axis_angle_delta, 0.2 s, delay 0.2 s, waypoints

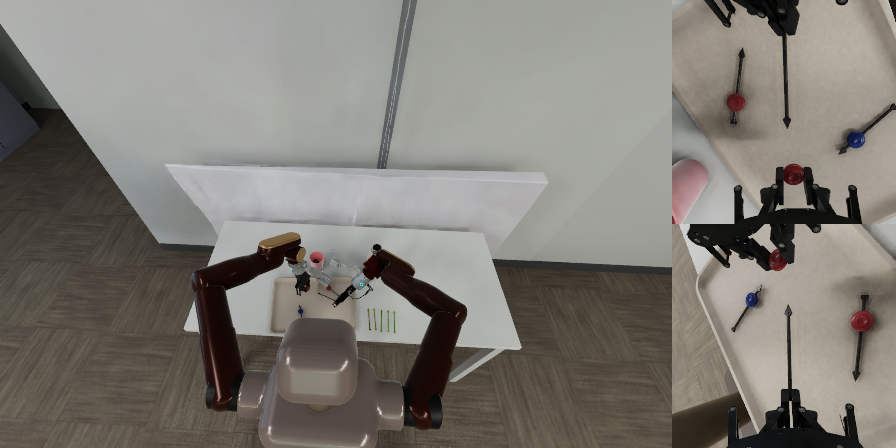R 410 -14 66, -24 56 -80, 77 -39 -51, 3. L 466 125 70, -6 -14 -99, -90 43 0, 21. Camera -118 -35 1232, 63 4 -77, 7 -100 1

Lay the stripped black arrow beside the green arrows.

right position: -1.4 -3.2 -0.1; rotation: -0.16 -0.06 -0.98 6.5; gripper: 0.0
left position: 2.2 0.2 0.8; rotation: -0.40 -0.03 0.92 6.5; gripper: 1.0
